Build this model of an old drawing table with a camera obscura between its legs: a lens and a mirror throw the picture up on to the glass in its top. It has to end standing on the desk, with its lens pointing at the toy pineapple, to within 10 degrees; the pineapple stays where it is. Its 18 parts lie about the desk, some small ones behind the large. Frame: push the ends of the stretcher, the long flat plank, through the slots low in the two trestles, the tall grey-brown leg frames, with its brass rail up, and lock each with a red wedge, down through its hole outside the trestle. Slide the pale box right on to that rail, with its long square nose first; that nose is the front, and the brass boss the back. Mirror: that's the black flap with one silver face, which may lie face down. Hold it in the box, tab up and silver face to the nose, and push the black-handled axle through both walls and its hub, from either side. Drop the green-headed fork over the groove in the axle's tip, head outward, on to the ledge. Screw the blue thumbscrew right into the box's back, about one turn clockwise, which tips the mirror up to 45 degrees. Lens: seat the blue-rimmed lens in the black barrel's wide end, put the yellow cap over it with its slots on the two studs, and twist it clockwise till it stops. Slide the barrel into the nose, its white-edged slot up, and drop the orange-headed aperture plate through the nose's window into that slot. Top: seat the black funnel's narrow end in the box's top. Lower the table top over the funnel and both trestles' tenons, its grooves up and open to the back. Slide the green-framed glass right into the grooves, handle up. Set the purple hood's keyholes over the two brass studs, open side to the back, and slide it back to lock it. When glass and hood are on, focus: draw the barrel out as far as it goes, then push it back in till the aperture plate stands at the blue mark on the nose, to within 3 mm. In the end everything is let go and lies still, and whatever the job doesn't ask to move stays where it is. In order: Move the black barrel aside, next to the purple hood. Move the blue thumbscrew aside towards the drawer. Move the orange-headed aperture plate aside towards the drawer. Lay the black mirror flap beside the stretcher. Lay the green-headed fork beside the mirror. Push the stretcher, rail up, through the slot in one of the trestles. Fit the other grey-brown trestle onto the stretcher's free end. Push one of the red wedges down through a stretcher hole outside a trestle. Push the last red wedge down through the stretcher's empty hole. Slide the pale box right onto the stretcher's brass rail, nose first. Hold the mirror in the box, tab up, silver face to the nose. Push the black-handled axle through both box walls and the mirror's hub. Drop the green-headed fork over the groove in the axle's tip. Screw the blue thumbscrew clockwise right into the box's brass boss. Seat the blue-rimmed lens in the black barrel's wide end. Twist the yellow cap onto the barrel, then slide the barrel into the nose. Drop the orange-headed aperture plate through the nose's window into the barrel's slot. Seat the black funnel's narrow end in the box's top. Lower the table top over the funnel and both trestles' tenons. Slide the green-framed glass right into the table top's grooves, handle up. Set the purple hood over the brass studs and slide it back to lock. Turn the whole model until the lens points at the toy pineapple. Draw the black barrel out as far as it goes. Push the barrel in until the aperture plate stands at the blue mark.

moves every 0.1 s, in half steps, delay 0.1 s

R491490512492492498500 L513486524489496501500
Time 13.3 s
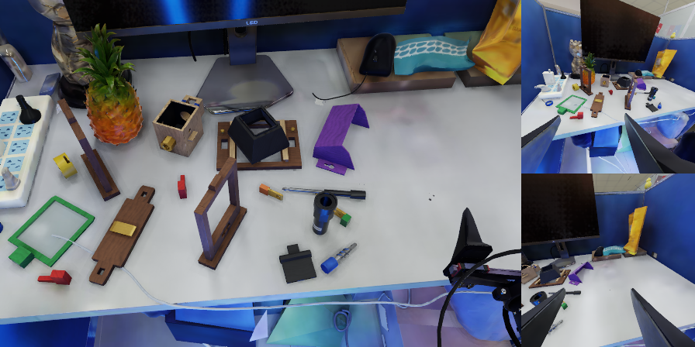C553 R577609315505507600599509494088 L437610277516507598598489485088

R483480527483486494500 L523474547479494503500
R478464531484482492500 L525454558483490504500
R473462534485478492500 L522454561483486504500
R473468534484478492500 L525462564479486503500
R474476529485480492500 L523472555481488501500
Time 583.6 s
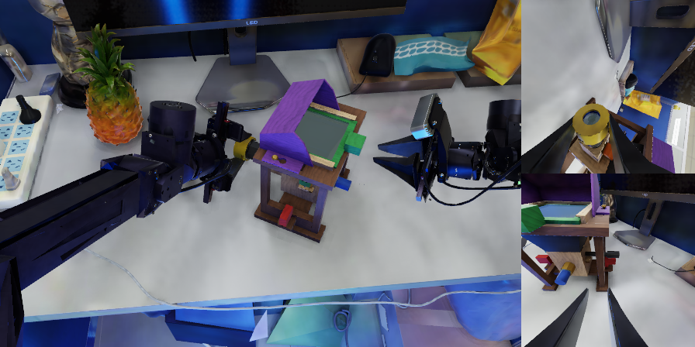C553 R551633359415535539542501591026 L498637368556549567520414547044

L500498500512500495500
L500498500512500495500
L500498500512500495500
L500498500507500496500
hold
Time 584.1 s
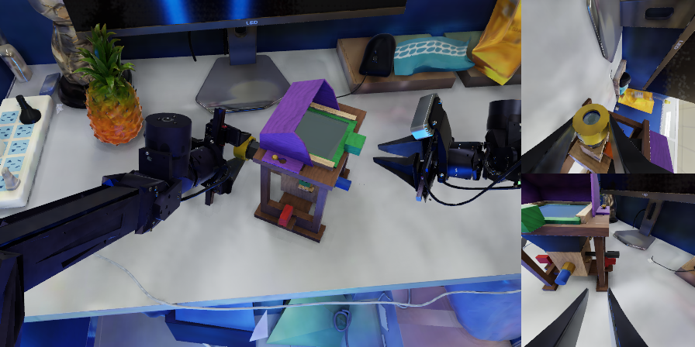C553 R551633359415535539542501591026 L498637368557542571517410540044

hold
hold
hold
hold
hold
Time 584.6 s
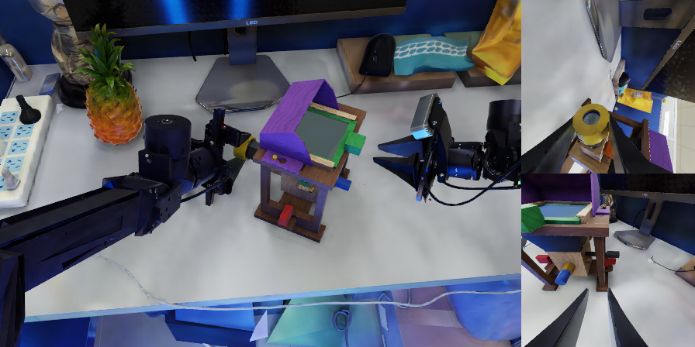C553 R551633359415535539542501591026 L498637368557542571516410540044

hold
hold
L500500500500500500517
L500500500500500500517
L500500500500500500512
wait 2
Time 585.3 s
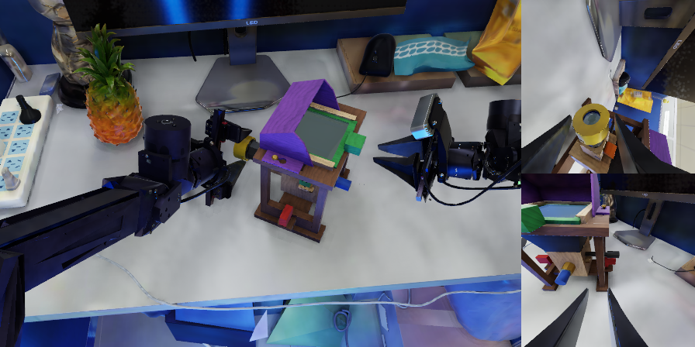C553 R551633359415535539542501591026 L498637368557542571516410540059

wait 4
L490492489
L481486477
L474476473
L473468475
L472464470
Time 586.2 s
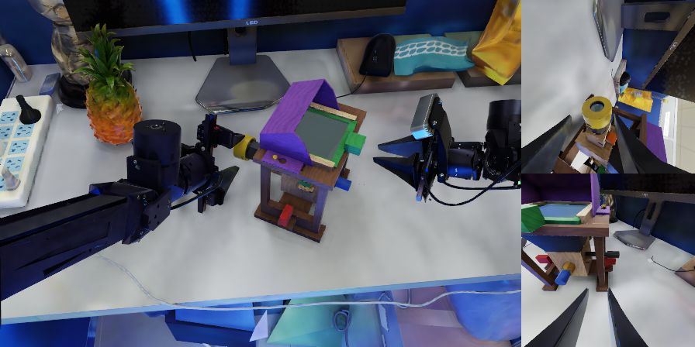C553 R551633359415535539542501591026 L493635363557543570516410541059

L473460466
L470448463
L467442461
L465442458
L466446456
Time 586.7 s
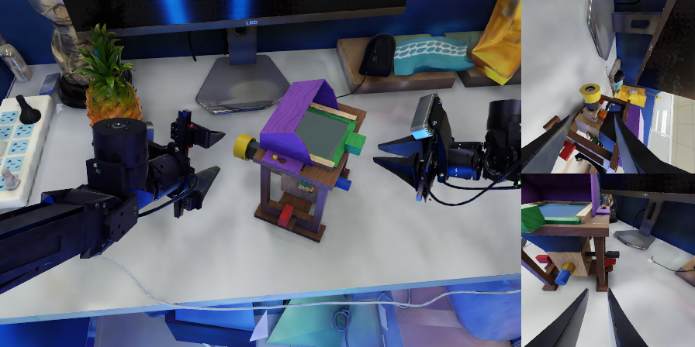C553 R551633359415535539542501591026 L485622353557541571516410540059

L480470472
L492492490
L501508496
L501508496
L500506498
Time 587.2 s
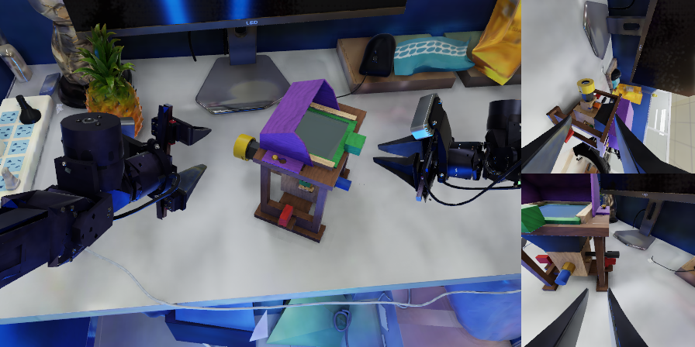C553 R551633359415535539542501591026 L483618351557541571516410540059

L500504498
hold
hold
hold
hold
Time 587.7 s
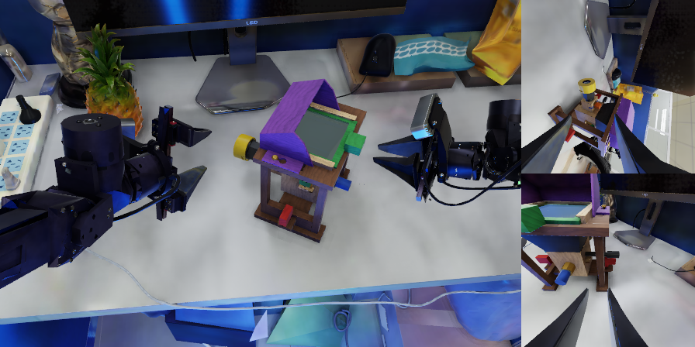C553 R551633359415535539542501591026 L483619350557542571516410540059

hold
hold
hold
hold
hold
